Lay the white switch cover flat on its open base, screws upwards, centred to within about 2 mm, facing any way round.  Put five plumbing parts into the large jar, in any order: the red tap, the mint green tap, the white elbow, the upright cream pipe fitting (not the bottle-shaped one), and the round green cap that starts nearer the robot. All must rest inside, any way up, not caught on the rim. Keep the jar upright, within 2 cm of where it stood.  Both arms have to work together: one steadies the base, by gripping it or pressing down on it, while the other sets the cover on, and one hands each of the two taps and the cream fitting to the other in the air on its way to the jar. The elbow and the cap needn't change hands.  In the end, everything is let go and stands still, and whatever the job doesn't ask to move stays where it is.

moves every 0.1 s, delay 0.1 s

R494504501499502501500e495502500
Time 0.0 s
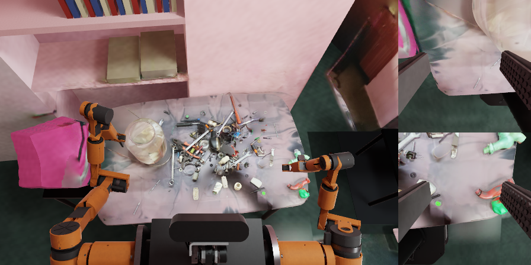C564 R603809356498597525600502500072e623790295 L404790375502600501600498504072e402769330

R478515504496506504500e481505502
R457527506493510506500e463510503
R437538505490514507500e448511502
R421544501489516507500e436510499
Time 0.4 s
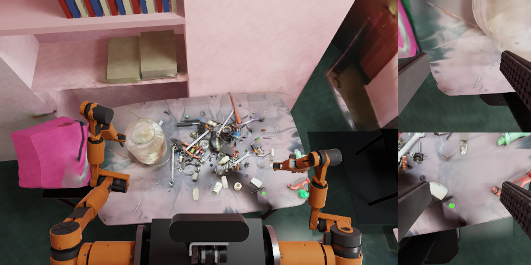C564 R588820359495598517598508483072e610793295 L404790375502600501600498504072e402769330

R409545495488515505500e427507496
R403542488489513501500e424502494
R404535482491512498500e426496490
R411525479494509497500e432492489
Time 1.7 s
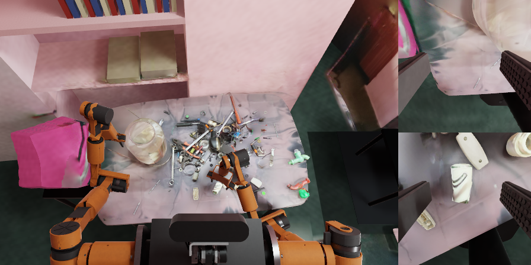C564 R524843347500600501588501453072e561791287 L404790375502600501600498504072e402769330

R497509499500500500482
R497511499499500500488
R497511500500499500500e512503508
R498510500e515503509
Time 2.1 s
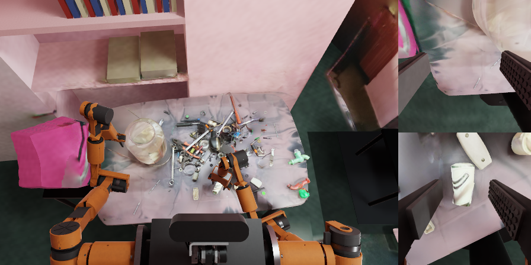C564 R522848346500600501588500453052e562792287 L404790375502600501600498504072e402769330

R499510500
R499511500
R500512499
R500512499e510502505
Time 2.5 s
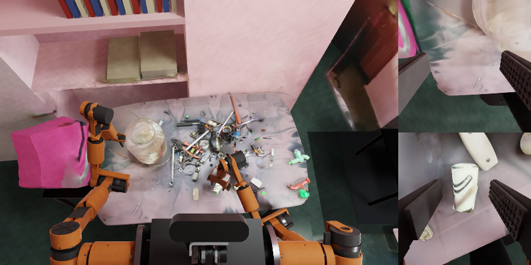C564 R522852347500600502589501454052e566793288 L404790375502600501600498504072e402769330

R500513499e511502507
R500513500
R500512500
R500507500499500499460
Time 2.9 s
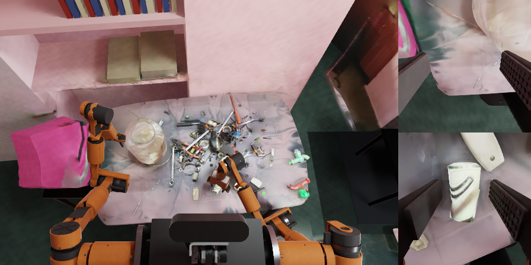C564 R522857347500600502589501454052e569794288 L404790375502600501600498504072e402769330

R501502500499500499460e503500505
R500500499500499500460e504500503
R500500500500499500469
R500500500500500500469
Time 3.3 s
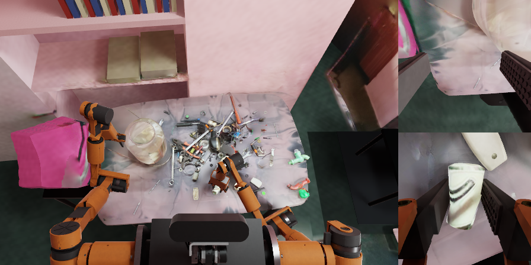C564 R522859346501600500589500454032e569794289 L404790375502600501600498504072e402769330

R500500500500500500469
R499493500
R499486501
R499474502
R500465501
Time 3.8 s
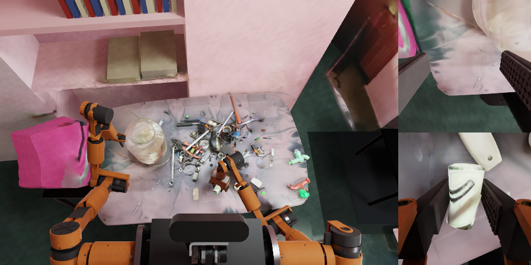C564 R522853346501600500589499454032e569793291 L404790375502600501600498504072e402769330

R499458500e501493519
R500455500e501491523
R494451504506494501490
R486448508512489503490
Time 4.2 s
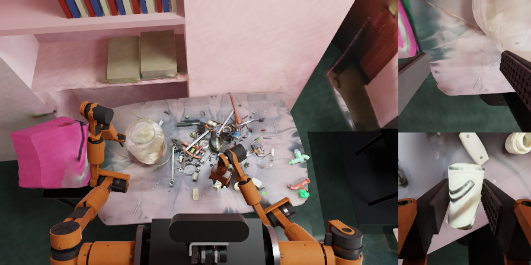C564 R521833348500600504590501457032e568790298 L404790375502600501600498504072e402769330

R484447508514488503490
R485446508514488503490
R485446508513488503490e499485527
R485447508513488502490e499482531
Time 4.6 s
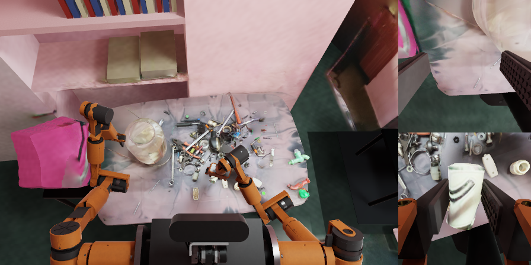C564 R515813350494598521596512473032e566786304 L404790375502600501600498504072e402769330

R492469506508493501490
R498492503
hold
hold
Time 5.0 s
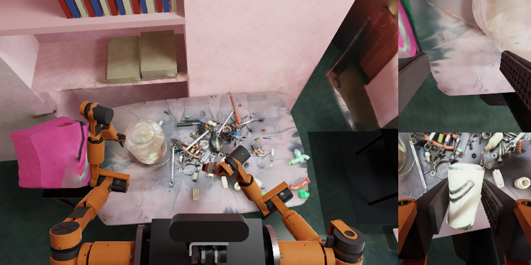C564 R511801352490595530597516483032e565782311 L404790375502600501600498504072e402769330

R498500502501499500490e500500501
R492498509504498501490e501499503
R484494518507497501490e501496506
R477491527511495502490e501494510
R470488533514494503490e503493512
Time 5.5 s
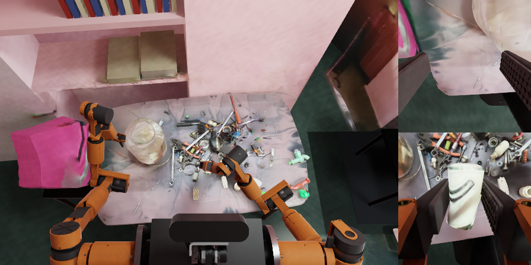C564 R507800358487592537598518488032e565781313 L404790375502600501600498504072e402769330

R464484538516493503490e502491514
R458480540518491503490e502489516
R454477539520489504490e504488518
R450474538521488504490e505487518
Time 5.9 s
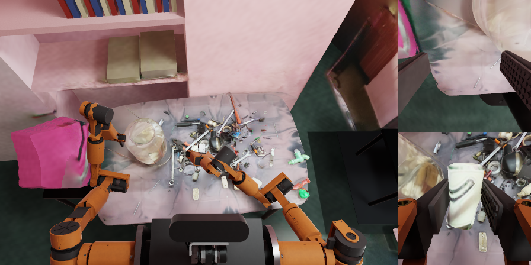C564 R490792374477579556597524506032e566777319 L404790375502600501600498504072e402769330

R447473534521487503490e503484519
R447473530521486503490e504483520
R447471525520485503490e505483519
R450473520519485503490e504482519
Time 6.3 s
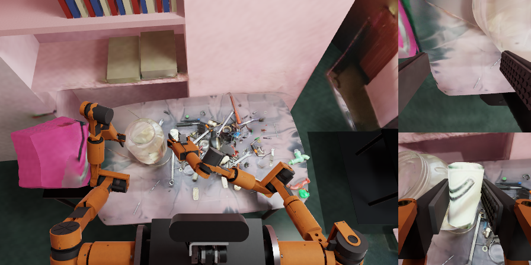C564 R467781388460557572592523533032e568770327 L404790375502600501600498504072e402769330

R451475514519484503490e505482518
R455479509518485501490e505482517
R461481505516486501490e504481516
R466484502514486501490e505483514
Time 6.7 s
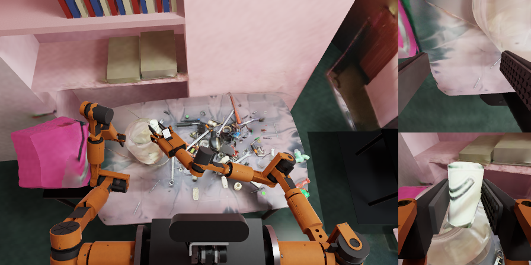C564 R444770393440533572579512560032e570762335 L404790375502600501600498504072e402769330

R471489501512487501490e504485512
R477491499510489500490e503486510
R483493498508492500490e502488508
R488496499505494500490e501492506
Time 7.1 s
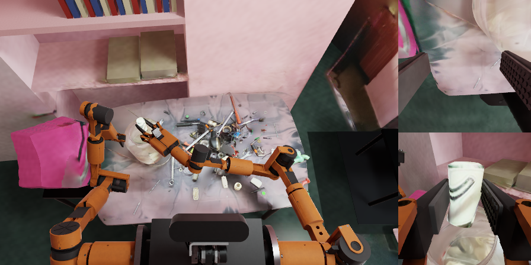C564 R434766392429523566568503573032e571756340 L404790375502600501600498504072e402769330

R493498499503496499490e501495503
Re500498501
hold
hold
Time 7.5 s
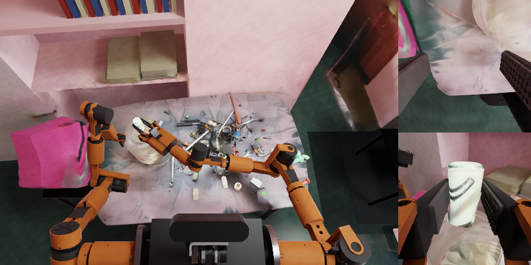C564 R432765392426520564565500576032e571755340 L404790375502600501600498504072e402769330

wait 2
R500506500
R500511500
R500513500e499523484
R500512500e498526482
R500513499
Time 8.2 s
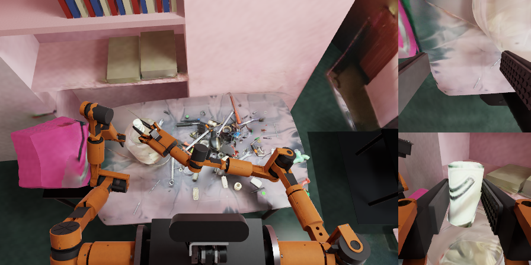C564 R432770392425521563565500576032e571761337 L404790375502600501600498504072e402769330

R500512499
R500511499e498519484
R499511499e496523480
R499512498
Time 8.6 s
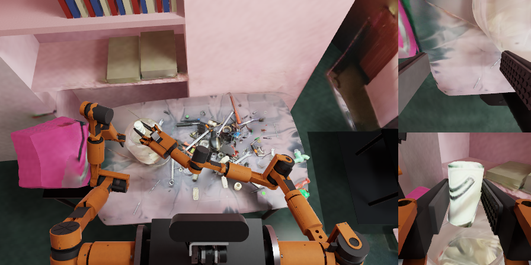C564 R432775392426521564565499576032e570768331 L404790375502600501600498504072e402769330

R499512498
R499512499e497516483
R500511500e496518480
R500514499
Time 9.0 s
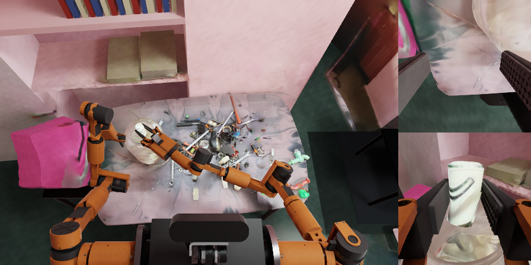C564 R432780392426521564565499576032e570773325 L404790375502600501600498504072e402769330

R500512499
R500506499500500500514e498509489
R500502500500500500514e498507491
R500501500499500501513
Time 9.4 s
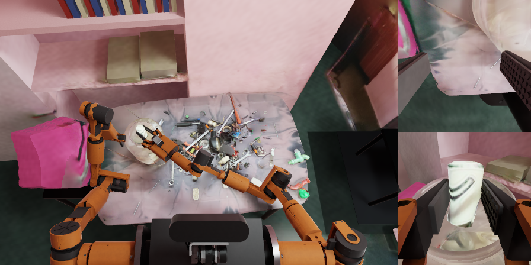C564 R432783392426521564565499576039e569776321 L404790375502600501600498504072e402769330

R500500500500500500506
hold
hold
hold
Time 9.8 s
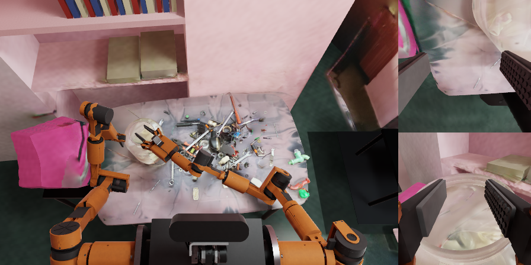C564 R432783392426520564565499576043e569777321 L404790375502600501600498504072e402769330

R501494501
R502487502
R509474496500500500529e503504497
R515464488500500500529e506507494
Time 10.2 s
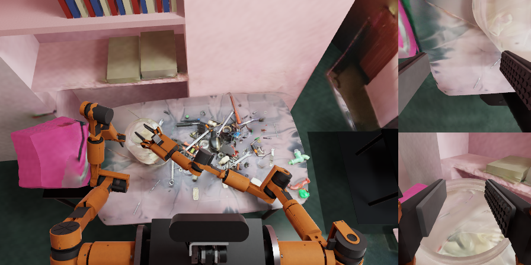C564 R433776391426520564565498576052e570777321 L404790375502600501600498504072e402769330

R522463481499500501520
R528466475500500501506
R518481486
R504496497
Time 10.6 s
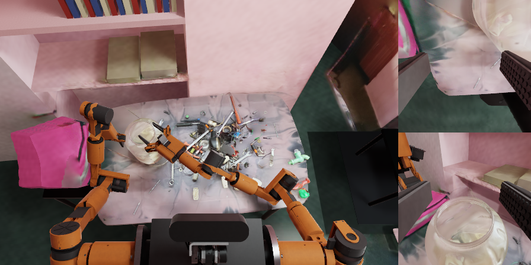C564 R441763384425519564565500576070e574779320 L404790375502600501600498504072e402769330

hold
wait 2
R505507502498502499500e501501499
R519526507493505496500e505506494
R537549511488509493500e511513487
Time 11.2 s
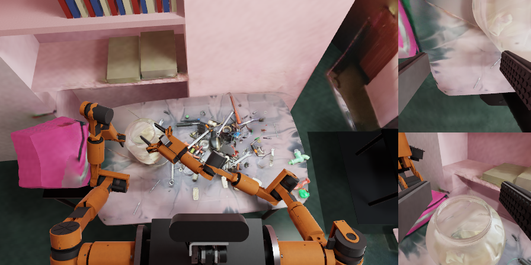C564 R444766384427522565567501575070e575780319 L404790375502600501600498504072e402769330

R555571510482513491500e517518480
R571589503478516489500e521522475
R584599491475518487500e524523470
R592602476473518486500e524522466
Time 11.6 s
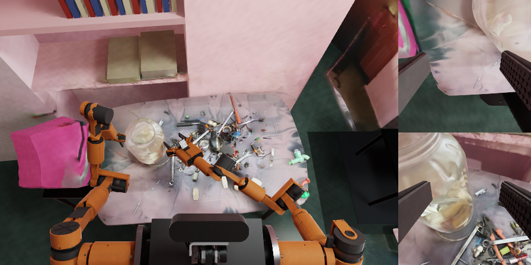C564 R475805386451556566584509554070e583788309 L404790375502600501600498504072e402769330

R596596464473518485500e525520465
R594586452473517485500e523517466
R585571446476515486500e521514468
R574555448480513488500e519511472
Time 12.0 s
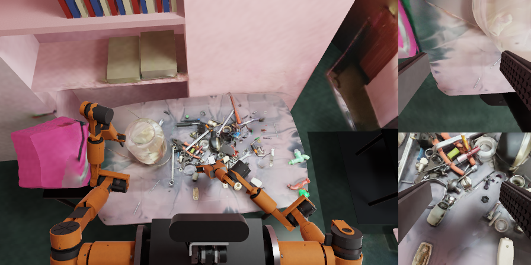C564 R515842368482587547596505528071e593796296 L404790375502600501600498504072e402769330

R555538456485510491500e515508477
R532520473491506495500e508504487
R512507490497502498500e503501495
R502501498
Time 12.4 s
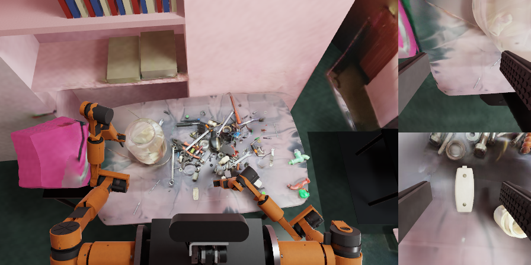C564 R532853355495594534598499517071e598798288 L404790375502600501600498504072e402769330

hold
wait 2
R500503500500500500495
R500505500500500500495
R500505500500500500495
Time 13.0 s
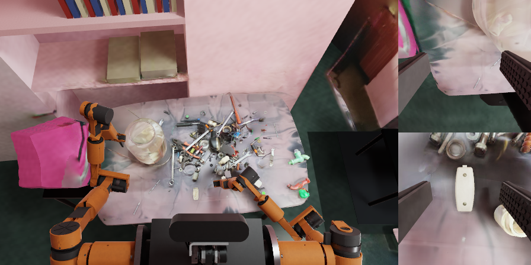C564 R531853356494594535598500518067e598798288 L404790375502600501600498504072e402769330

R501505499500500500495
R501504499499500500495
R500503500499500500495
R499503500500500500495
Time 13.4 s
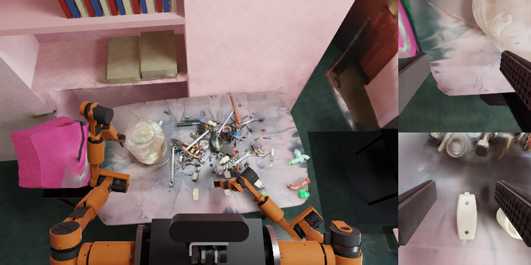C564 R531855355494594534598500518061e598798287 L404790375502600501600498504072e402769330

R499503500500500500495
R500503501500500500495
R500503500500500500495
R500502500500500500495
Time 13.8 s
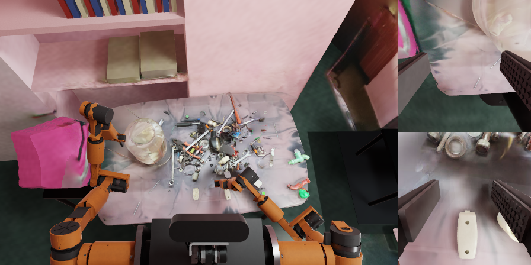C564 R531856356494594534598500518056e598798287 L404790375502600501600498504072e402769330

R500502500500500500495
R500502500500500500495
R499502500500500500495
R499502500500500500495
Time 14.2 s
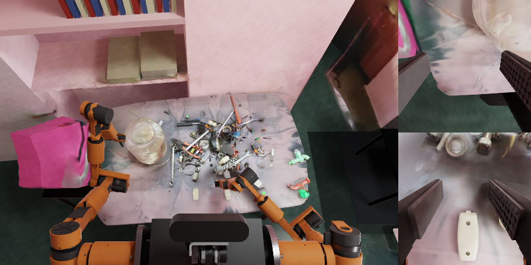C564 R531857356494594534598500518048e598798287 L404790375502600501600498504072e402769330

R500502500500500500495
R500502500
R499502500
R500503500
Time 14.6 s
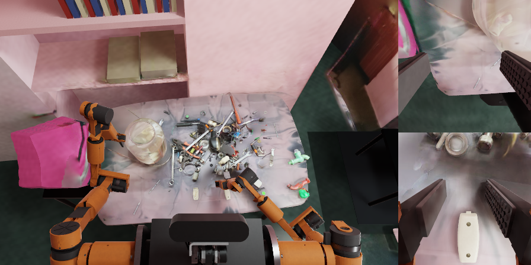C564 R531858356494594534598500518043e598799287 L404790375502600501600498504072e402769330

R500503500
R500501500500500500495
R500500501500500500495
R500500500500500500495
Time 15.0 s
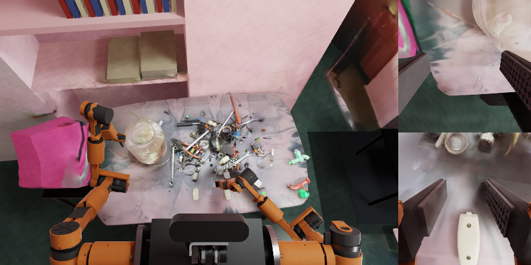C564 R530858356494594534598500518039e598799287 L404790375502600501600498504072e402769330

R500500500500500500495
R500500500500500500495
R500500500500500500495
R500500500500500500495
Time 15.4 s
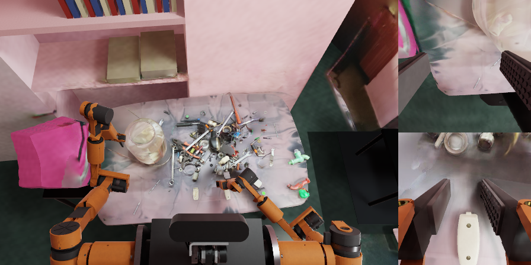C564 R531858356494594534598500518033e598799287 L404790375502600501600498504072e402769330

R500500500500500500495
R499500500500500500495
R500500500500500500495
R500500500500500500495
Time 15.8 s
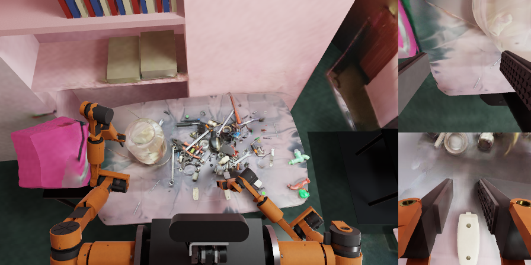C564 R531858356494594534598500518027e598799287 L404790375502600501600498504072e402769330

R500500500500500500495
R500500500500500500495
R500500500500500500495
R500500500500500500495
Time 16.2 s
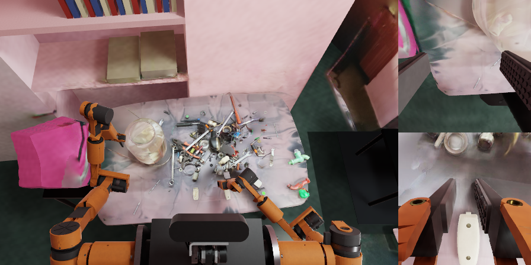C564 R530858356494594534598500518019e598799287 L404790375502600501600498504072e402769330

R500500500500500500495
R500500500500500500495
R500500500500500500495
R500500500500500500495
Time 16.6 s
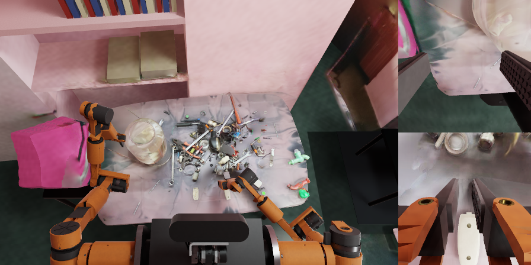C564 R530858356494594534598500518013e598799287 L404790375502600501600498504072e402769330

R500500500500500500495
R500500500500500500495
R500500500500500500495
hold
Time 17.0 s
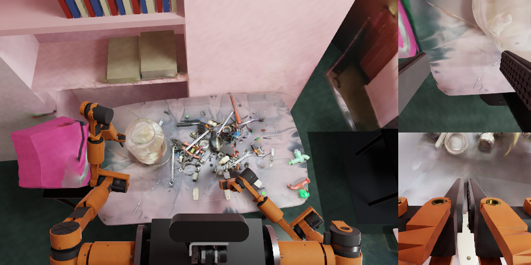C564 R530858356494594534598500518000e598799287 L404790375502600501600498504072e402769330

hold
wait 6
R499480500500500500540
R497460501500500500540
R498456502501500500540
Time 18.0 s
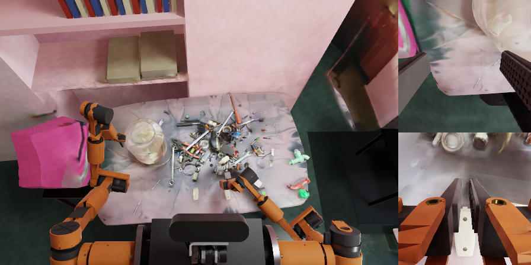C564 R531851356495594534599499517028e597798289 L404790375502600501600498504072e402769330

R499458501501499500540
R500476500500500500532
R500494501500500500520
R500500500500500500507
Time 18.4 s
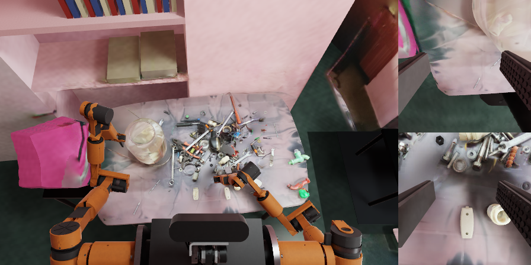C564 R530839357494593535598500518070e595796293 L404790375502600501600498504072e402769330

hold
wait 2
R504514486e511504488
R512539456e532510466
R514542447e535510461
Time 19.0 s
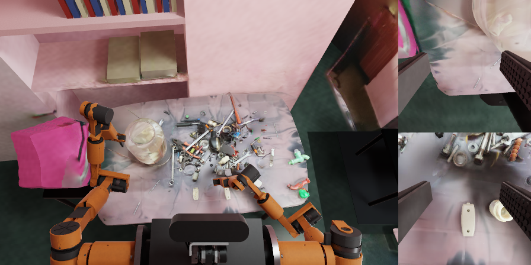C564 R532847348494593535599500517071e598798289 L404790375502600501600498504072e402769330

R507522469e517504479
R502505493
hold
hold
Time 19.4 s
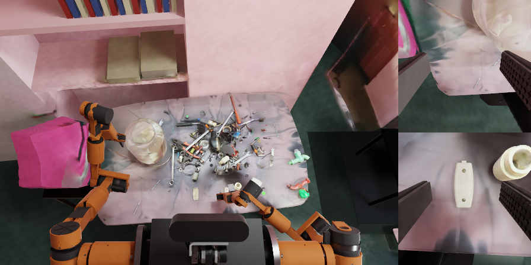C564 R535853340495594534598499518071e606799282 L404790375502600501600498504072e403768331

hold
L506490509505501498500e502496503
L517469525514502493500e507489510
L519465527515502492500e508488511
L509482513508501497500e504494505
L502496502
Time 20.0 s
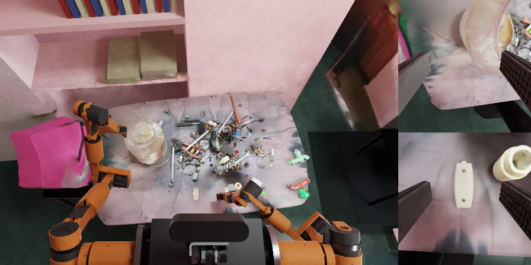C564 R535853340495594534598499517071e606799282 L410779383510598518600490501072e404765333

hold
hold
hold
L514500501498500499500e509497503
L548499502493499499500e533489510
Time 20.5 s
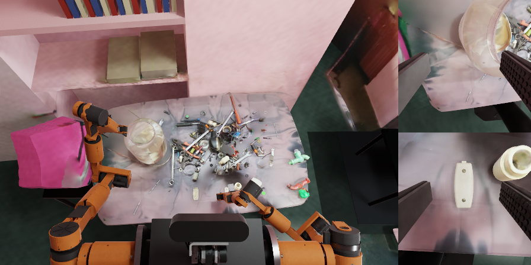C564 R535853340495594534598499517071e606799282 L412780383510598517599490501072e410763335

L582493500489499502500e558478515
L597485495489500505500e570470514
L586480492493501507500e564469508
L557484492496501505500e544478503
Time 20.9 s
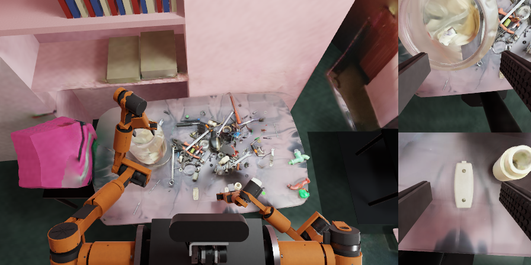C564 R535853340495594534598499517071e606799282 L449775382504600502600496504072e428756339

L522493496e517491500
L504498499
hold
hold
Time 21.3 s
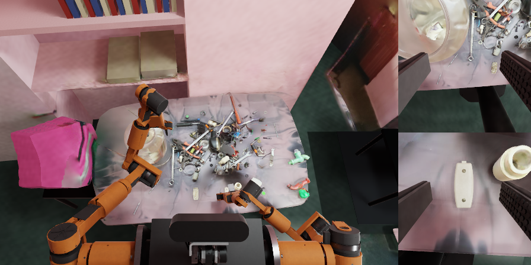C564 R535853340495594534598499517071e606799282 L454773381502600501600498504072e437752339

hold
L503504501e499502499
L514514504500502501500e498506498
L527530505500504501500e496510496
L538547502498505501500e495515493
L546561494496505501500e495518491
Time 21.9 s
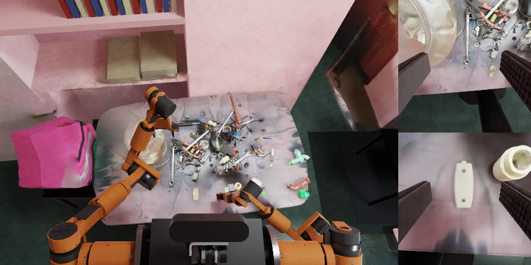C564 R535853340495594534598499517071e606799282 L463782383501600501600499501072e436755338

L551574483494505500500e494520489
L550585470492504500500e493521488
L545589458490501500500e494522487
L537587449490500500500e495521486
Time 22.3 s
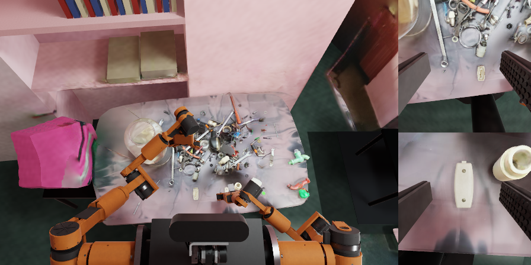C564 R535853340495594534598499517071e606799282 L486820371500599489600499496072e433764333

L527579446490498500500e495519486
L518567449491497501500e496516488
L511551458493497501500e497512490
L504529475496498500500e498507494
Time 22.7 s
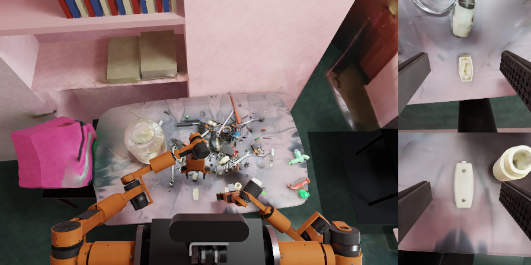C564 R535853340495594534598499517071e606799282 L495846352500597477600500499072e431770328

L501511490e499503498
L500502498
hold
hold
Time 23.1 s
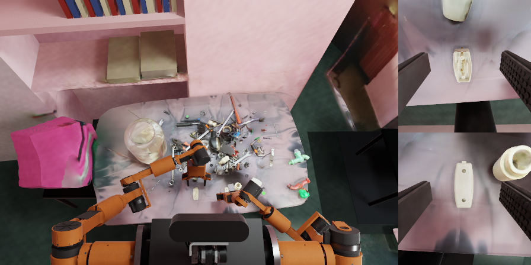C564 R535853340495594534598499517071e606799282 L495852348500597474600500501072e430772327

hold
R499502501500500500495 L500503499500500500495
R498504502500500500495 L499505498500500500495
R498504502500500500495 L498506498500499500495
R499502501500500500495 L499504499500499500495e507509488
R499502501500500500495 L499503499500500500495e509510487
